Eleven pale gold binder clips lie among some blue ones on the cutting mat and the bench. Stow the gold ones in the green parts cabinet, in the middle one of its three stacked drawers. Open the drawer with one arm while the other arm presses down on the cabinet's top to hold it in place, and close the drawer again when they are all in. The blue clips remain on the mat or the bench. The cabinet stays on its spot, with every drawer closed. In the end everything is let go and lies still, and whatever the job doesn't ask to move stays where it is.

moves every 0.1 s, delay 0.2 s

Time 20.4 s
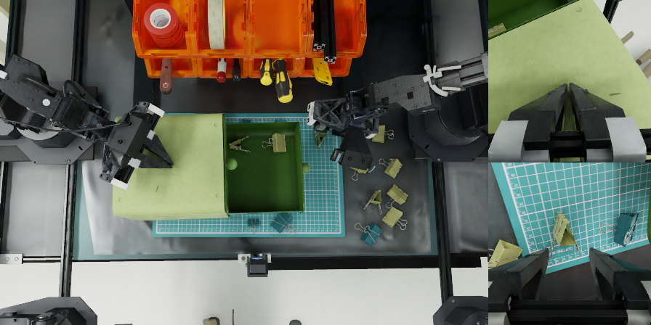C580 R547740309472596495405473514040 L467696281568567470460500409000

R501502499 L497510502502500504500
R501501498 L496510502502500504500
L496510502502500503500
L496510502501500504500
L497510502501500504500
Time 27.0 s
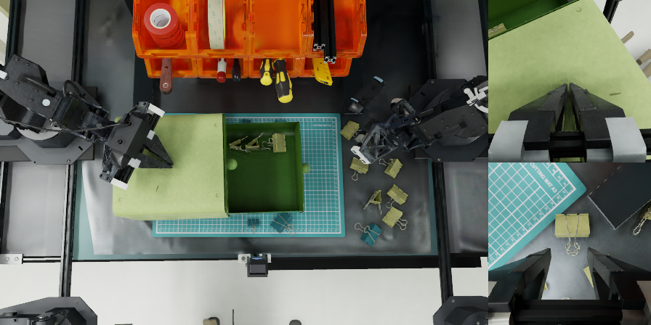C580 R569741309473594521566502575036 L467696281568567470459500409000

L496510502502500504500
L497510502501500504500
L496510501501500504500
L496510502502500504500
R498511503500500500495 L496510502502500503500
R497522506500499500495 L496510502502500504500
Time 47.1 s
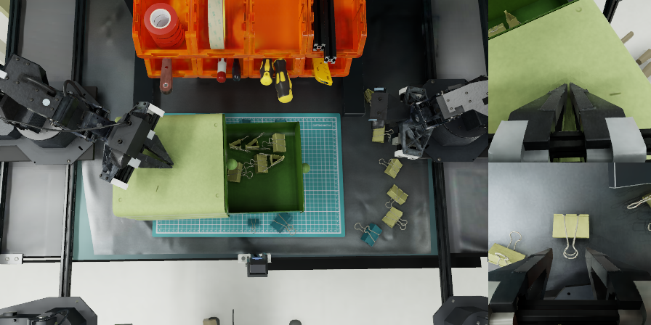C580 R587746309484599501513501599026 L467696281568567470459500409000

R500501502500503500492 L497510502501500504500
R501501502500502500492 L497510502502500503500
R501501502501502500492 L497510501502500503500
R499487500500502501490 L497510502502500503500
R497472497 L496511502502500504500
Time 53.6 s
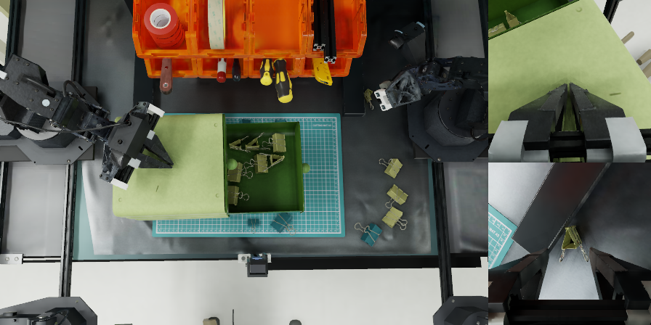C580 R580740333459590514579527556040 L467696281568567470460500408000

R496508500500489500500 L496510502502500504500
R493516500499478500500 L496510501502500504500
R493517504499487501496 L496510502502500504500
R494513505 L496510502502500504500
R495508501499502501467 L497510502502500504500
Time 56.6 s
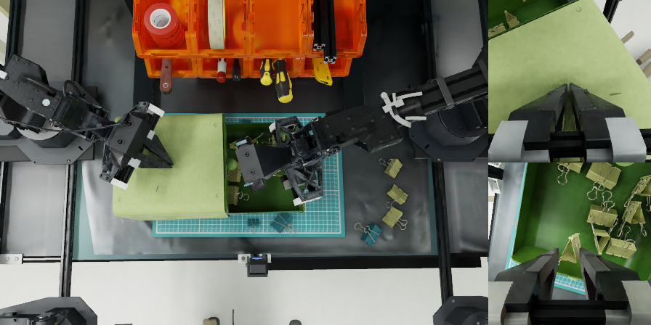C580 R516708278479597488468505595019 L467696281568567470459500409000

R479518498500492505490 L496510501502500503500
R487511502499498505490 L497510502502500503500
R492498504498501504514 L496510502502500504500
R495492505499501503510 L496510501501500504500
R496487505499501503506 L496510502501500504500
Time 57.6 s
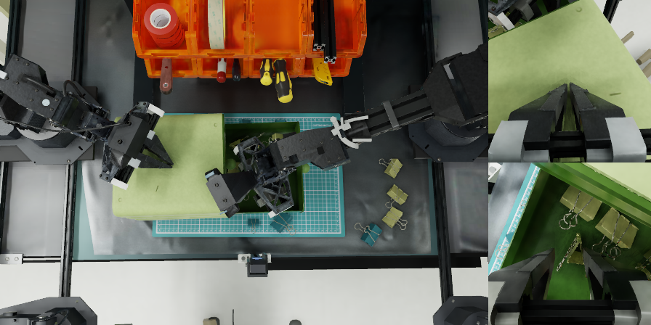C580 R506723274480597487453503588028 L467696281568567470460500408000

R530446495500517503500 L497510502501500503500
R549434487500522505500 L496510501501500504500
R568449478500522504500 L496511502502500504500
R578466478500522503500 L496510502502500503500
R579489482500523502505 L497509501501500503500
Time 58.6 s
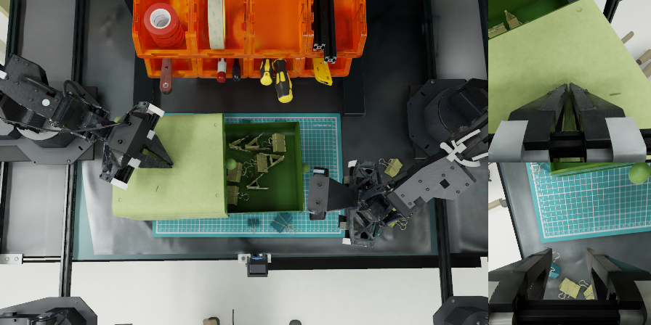C580 R553716263482598503516500599033 L467696281568567470460500408000

R568530489499523501500 L496510501502500504500
R567531489498523500500 L497510502502500503500
R555528491498521500500 L497510502502500503500
R544528493498520500500 L497510502501500504500
R522526499499512500500 L497510502501500504500
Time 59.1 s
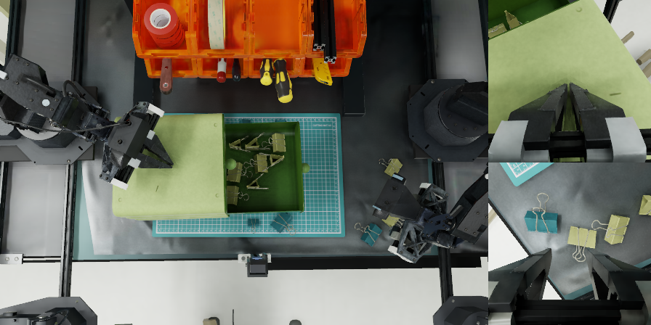C580 R584731257485598510553499585034 L467696281568567470460500408000

R506525504500505501500 L496510501502500504500
R497514504 L497510502502500503500
R496504503 L497510501501500503500
R496498502 L496510502501500504500
R496497502 L496510501501500504500
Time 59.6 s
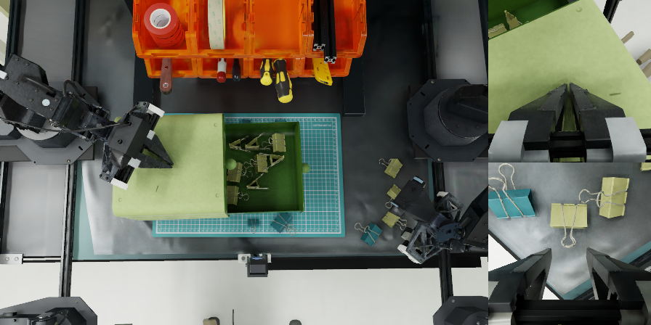C580 R593742256487599511563500577034 L467696281568567470460500409000

R497497502 L497511501502500504500
R497497502 L497510502502500503500
R497497501 L497510502502500503500
R497497502 L497510502502500503500
R498497501 L497510501501500504500
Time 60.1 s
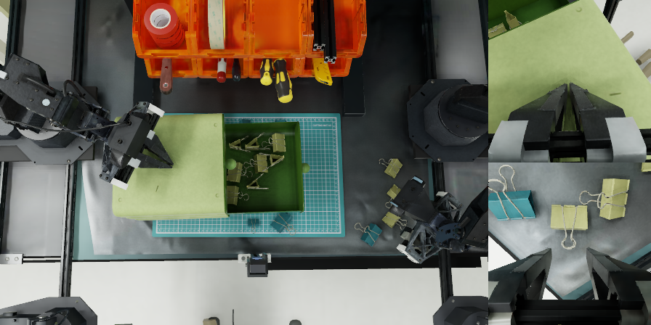C580 R593742256487598511564500577034 L467696281568567470460500409000

R499498500 L497509502501500503500
L497510502501500504500
L497510501502500504500
L496510501502500503500
L497510502502500503500
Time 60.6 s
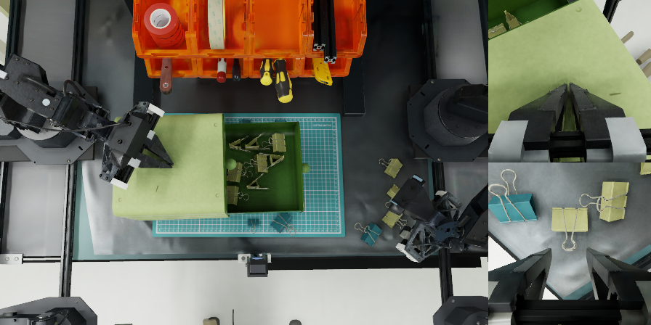C580 R592741256486598511564500577034 L467696281568567470459500409000

L497510502501500504500
L496510502501500504500
R499511502499502499500 L497510502502500504500
R497522504500504500500 L497510502502499503500
R497519503500503500472 L497510501502500503500
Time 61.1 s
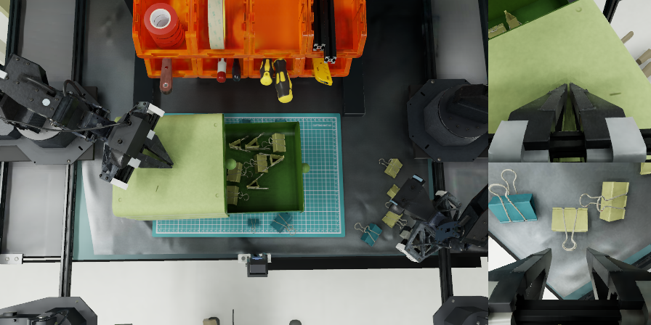C580 R592742256486598511564501577034 L467696281568567470459500409000

R499511502501501499472 L497510502502500503500
R500505500501500499485 L497510502501500504500
R500504501501500499491 L496510502501500504500
R500504500501500499491 L496510502502500503500
R500504500501500499491 L497510502502500503500
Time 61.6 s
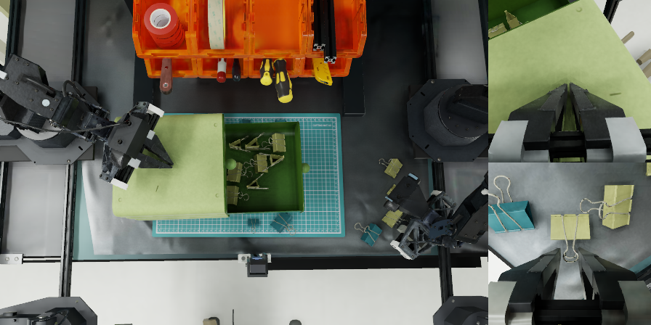C580 R591746257486599510567501574016 L467696281568567470460500408000

R498491501500499500490 L497510501501500504500
R496477500500497500490 L497510502501500504500
R478462504499491501490 L497510502502500503500
R461452505497487503490 L496510501502500503500
R448447508495486504490 L497510502502500503500
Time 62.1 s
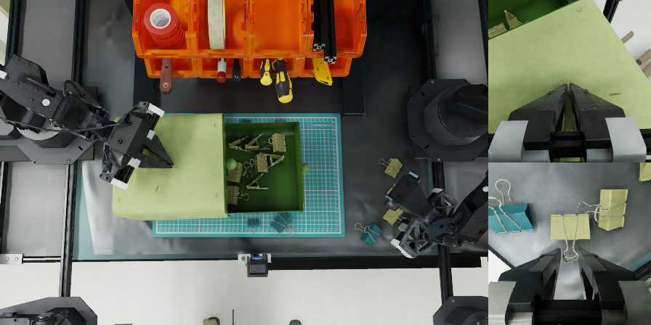C580 R590742258487598511564500577016 L467696281568567470460500409000

R443445508495485504490 L497510502501500504500
R442445507494485504490 L496510501501500504500
R442446507494485504490 L496510501501500504500
R440447507494485503490 L497509501502500503500
R437447506494485503490 L497510502502500503500
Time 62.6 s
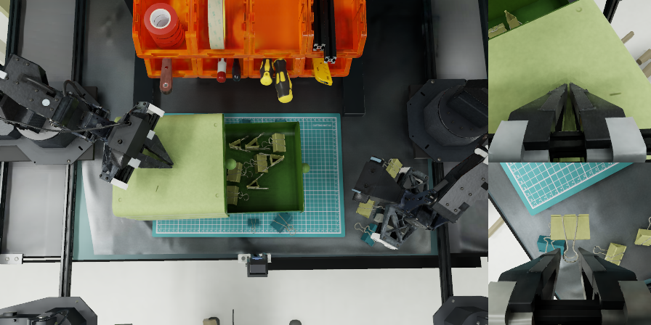C580 R568721263482598502543506590016 L467696281568567470460500409000

R433454506494485503490 L496510502501500504500
R430461506494484503490 L497509502501500503500
R427476506493484503490 L496510501501500504500
R425488507493485503490 L496510501502500503500
R430507505493485503490 L497509502502500503500
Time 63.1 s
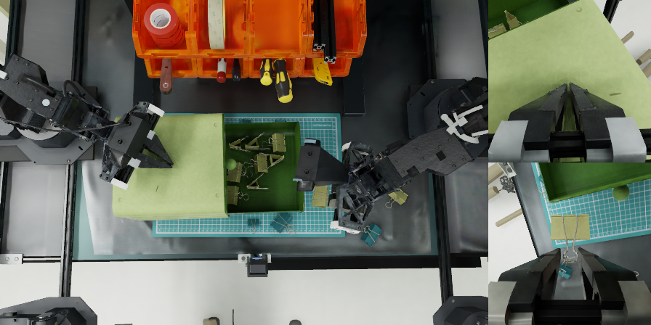C580 R540703268480598490519513597016 L467696281568567470460500409000

R436521503493484503490 L497509501501500503500
R454530498494487503490 L497510502501500504500
R470533494495490503490 L496510501501500504500
R484524490496494503490 L497509501501500503500
R493518488497497503490 L497509501502500503500
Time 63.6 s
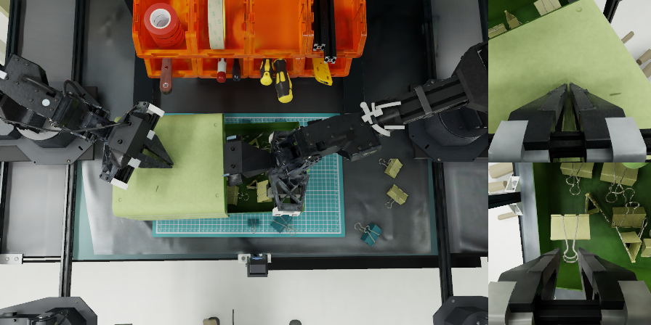C580 R515713272483596479497520598016 L467696281568567470460500408000

R499513491498498501514 L496510501502500504500
R502511493499498499508 L497510502502500503500
R502504494 L497510502502500504500
R500496493 L497510502501500504500
R499494494 L497510502501500504500
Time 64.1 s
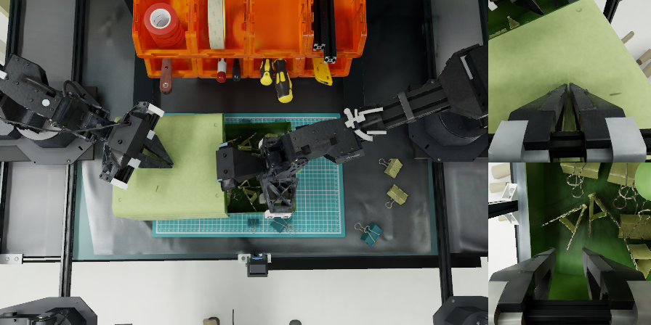C580 R512720271482596477494522597024 L467696281568567470460500408000

R499495494 L497510502502500503500
R499495494 L497510502502500503500
R503483499500501502500 L497509501502500503500
R508472503501503501500 L497510501501500504500
R529460509502508501500 L496510502501500504500
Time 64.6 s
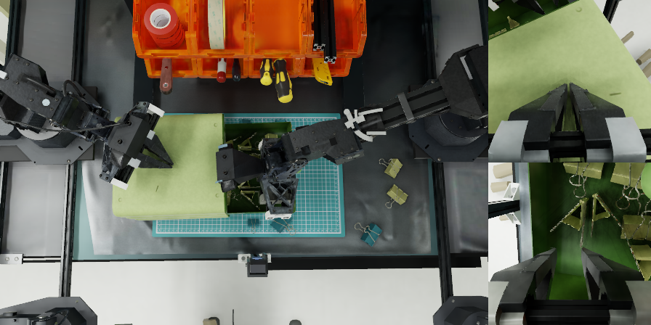C580 R512720270482596476493523597023 L467696281568567470460500409000

R546455512503513501500 L497510502502500503500
R562467515505514501500 L497510502502500503500
R570484517505514500500 L496510501501500504500
R573506520506514499507 L496510502501500504500
R570520521506514499507 L497510502501500504500
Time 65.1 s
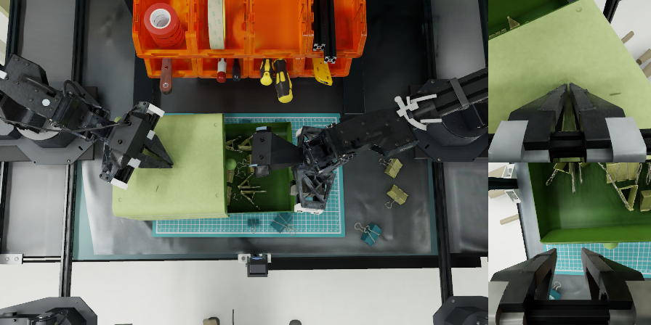C580 R529707274479596484509519598023 L467696281568567470459500409000

R568532521506514498508 L497510502502500503500
R566537520505514498505 L497509501502500503500
R563541521506514498500 L496510501502500503500
R562543521506514497500 L497510502501500504500
R560543521506513497500 L497510502501500504500
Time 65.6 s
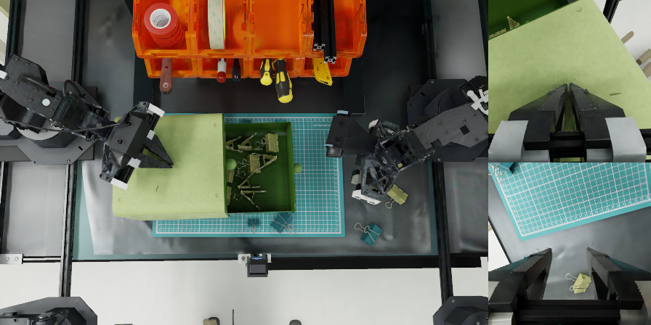C580 R560716282479598495532512594034 L467696281568567470459500409000

R559543521506513496500 L496510501501500504500
R547540518506512496500 L497510502502500503500
R535538516506511496500 L497510502502500503500
R517532513505506498500 L497510502502499503500
R505527510504502499500 L497510502502499504500
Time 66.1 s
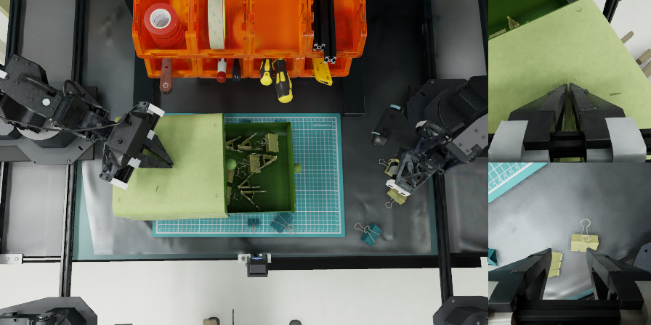C580 R584733288484599504553505585034 L467696281568567470459500409000

R500518507503501499500 L497510502502500503500
R500511507503501498500 L497510502502500504500
R501507507503502498500 L496510501501500504500
R502506508504502498500 L496510501501500504500
R502505507504501498500 L496510502502500504500
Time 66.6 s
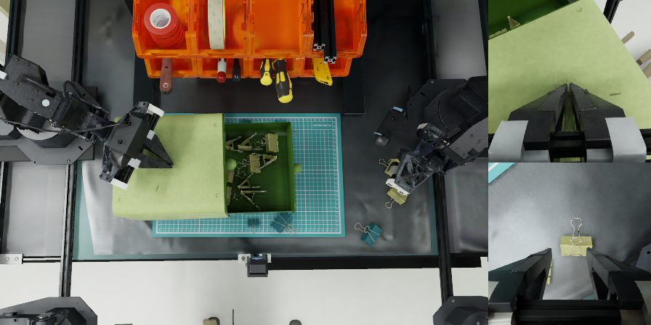C580 R586740290484599506555504584034 L467696281568567470460500408000

R502505506503501498500 L497510502502500503500
R502504505503501499500 L496510501502500504500
R501502504 L497510502502500504500
R501501502 L497510502501500503500
L497510502501500504500
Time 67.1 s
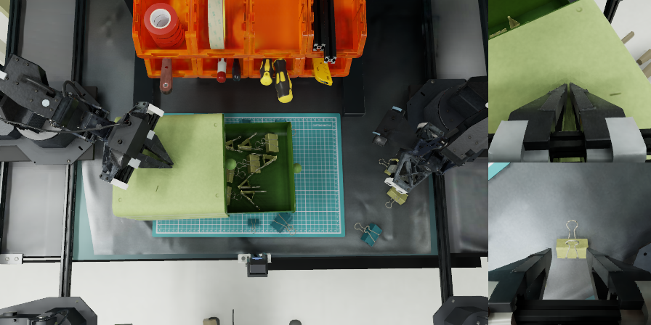C580 R587741291485599508555502583034 L467696281568567470460500408000

L497510501502500504500
L496510501502500503500
L497510502502500503500
L497510502501500504500
L496510502502500504500
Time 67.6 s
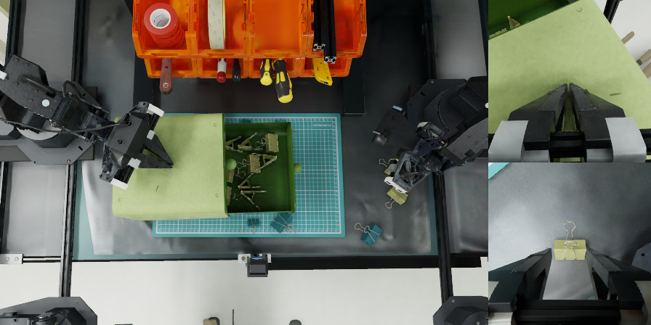C580 R587741291485598509556501583034 L467696281568567470460500408000

R499512502500499500500 L497510502502500503500
R498524504500498500500 L496510501501500504500
R497519502499498500472 L497509502501500503500
R497509501499499500472 L496510501501500504500
R498502501500500500485 L497509501502500503500
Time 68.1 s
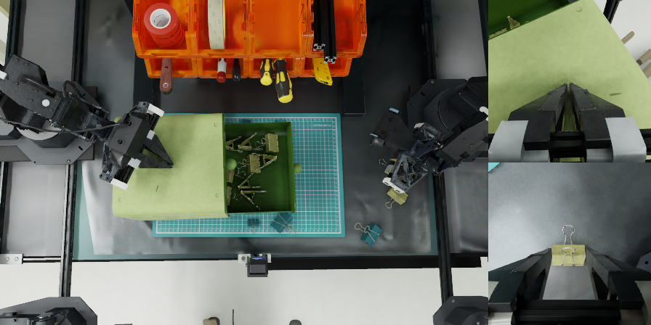C580 R587746292485598509554500584028 L467696281568567470460500408000

R499501501500500500491 L497509501502500503500
R499501501500500500491 L497511502501500504500
R499501501500500500491 L497510502501500504500
R498486500500499500490 L496510501501500504500
R496472498499498500490 L496510501502500503500
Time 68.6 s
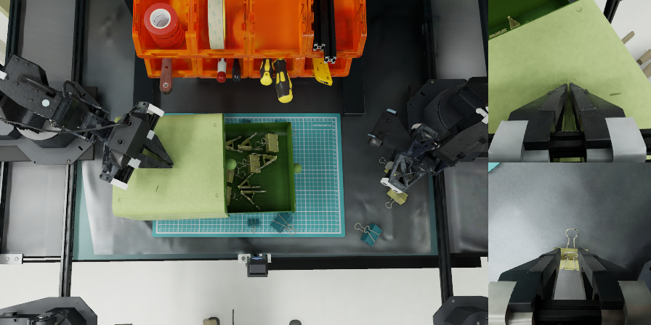C580 R586747292485599508554501584016 L467696281568567470460500408000

R476455491497494502490 L496510501502500503500
R458445484495490502490 L497510502501500504500
R444442482494490503490 L497511502501500504500
R437443481494490503490 L496510501501500504500
R434447481494490503490 L497509501502500503500
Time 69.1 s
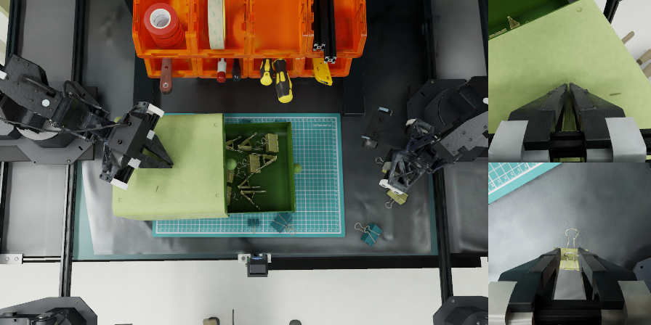C580 R578733290484599505544502590016 L467696281568567470460500408000

R431449480494489503490 L497510502502500503500
R428451480493489503490 L497510502502500503500
R427453480493488503490 L497509502501500503500
R425455480493488504490 L497510502501500504500
R424457480493489504490 L497510501501500504500
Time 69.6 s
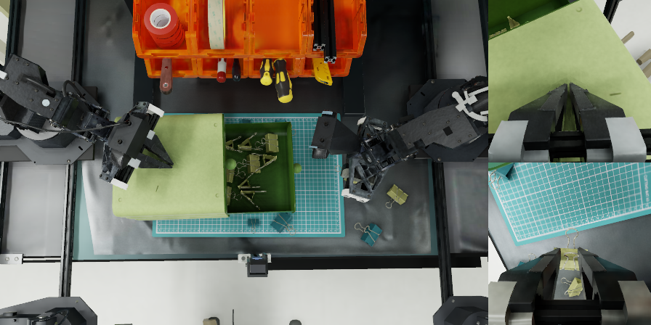C580 R550713282483599495526509596015 L467696281568567470460500408000

R426466479493489504490 L497510502502500503500
R428474479493488503490 L496510501502500503500
R447497479493488503490 L497510501502500503500
R465515480493488503490 L497510502501500504500
R483528483493489504490 L497509502501500503500
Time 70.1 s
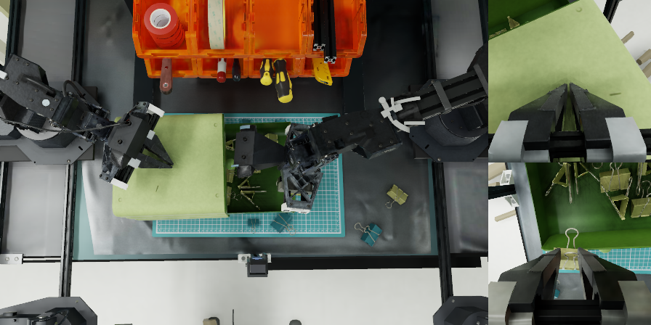C580 R519704274485598485506516599015 L467696281568567470460500408000

R493532487494491504490 L496510502502500504500
R498526492495495504490 L496510502502500504500
R500518494497498503490 L497509501501500503500
R499504496497500503514 L497510502501500503500
R499494496498500503508 L497510501502500504500
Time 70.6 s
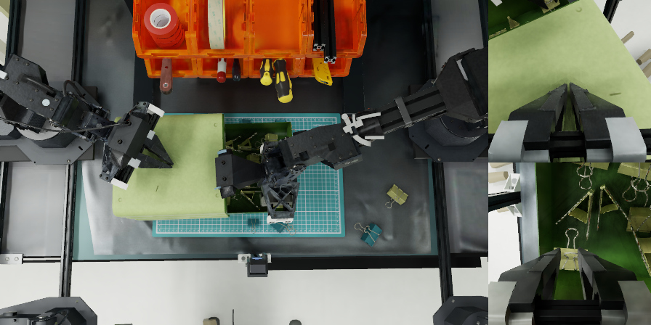C580 R514721269487597478493521597015 L467696281568567470460500409000

R498488497498500504505 L497510502502500503500
R498489497498500503500 L496510501502500504500
R497488497497500503500 L496510502501500504500
R497487497498500503500 L496510502501500504500
R499474500499497503500 L497510502502500503500
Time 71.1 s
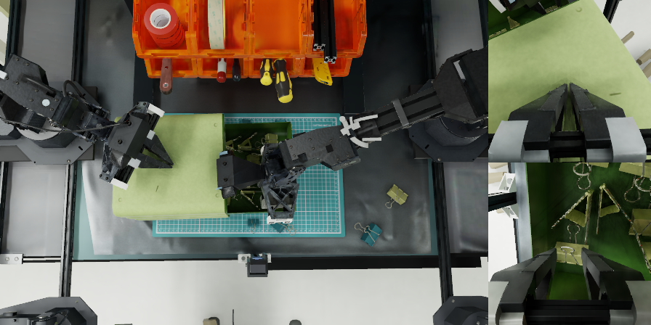C580 R514723269487597478494522597024 L467696281568567470460500409000

R501462504500495503500 L497510502502500503500
R520451504501490503500 L497509501501500503500
R538448503503486504500 L496510501501500504500
R558463502504484503500 L496510501501500504500
R572482499504482502500 L496510501502500504500
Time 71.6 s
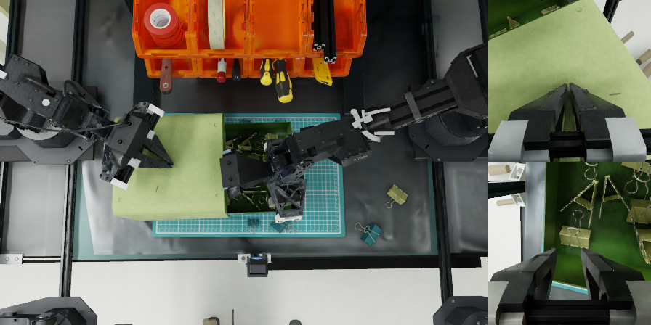C580 R518713270488597478486521597024 L467696281568567470460500409000

R577505498504481502507 L497510502502500503500
R575519500504482502507 L496510501502500504500
R571531501505483502508 L497509502501500503500
R569537502505482502505 L497510502501500504500
R568540502505482502500 L496510502501500504500
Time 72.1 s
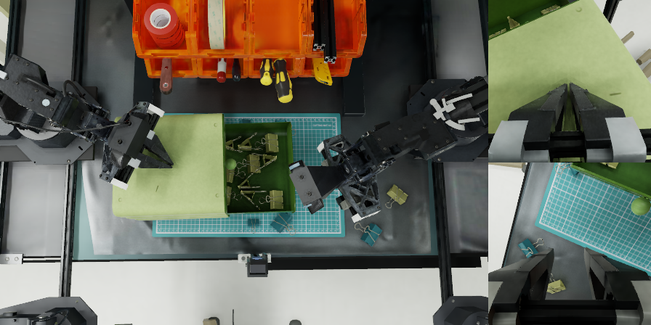C580 R548710270490598481461514591031 L467696281568567470460500409000

R566542503505482502500 L497510502502500503500
R564542503505482503500 L496510501502500504500
R563541502504483503500 L496510502502500504500
R551539501504484502500 L497510502501499504500
R539537500504485502500 L497510502501500504500
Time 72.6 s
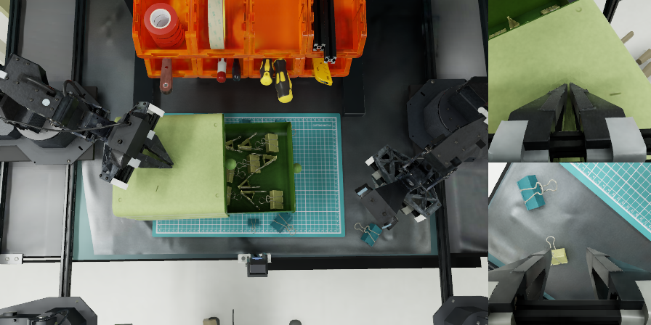C580 R578727270489598484437506578034 L467696281568567470459500409000

R520532501503492501500 L497510502502500503500
R508529501502497500500 L496510501502500503500
R501520502 L496510502502500504500
R500512503 L496510502501500504500
R501508504503501498500 L497510502501500504500
